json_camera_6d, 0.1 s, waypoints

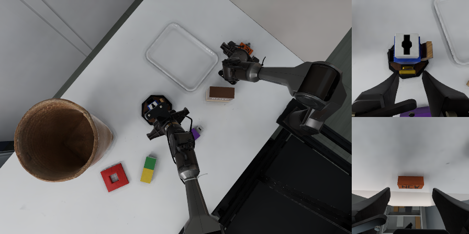R 267 -257 910, 39 -47 79, -81 -59 5, 83. L -46 -1 847, -28 -33 90, 82 -57 5, 46. Camera 938, 0 -7 -100
{"right": {"position": [0.267, -0.257, 0.910], "rotation": [-0.443, 0.655, 0.612, -0.806, -0.591, 0.048], "gripper": 0.083}, "left": {"position": [-0.046, -0.001, 0.847], "rotation": [-0.498, -0.755, -0.427, 0.821, -0.569, 0.047], "gripper": 0.046}}

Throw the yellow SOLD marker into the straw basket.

{"right": {"position": [0.268, -0.258, 0.910], "rotation": [-0.447, 0.657, 0.608, -0.807, -0.589, 0.043], "gripper": 0.084}, "left": {"position": [-0.051, -0.004, 0.845], "rotation": [-0.494, -0.744, -0.450, 0.820, -0.571, 0.044], "gripper": 0.046}}
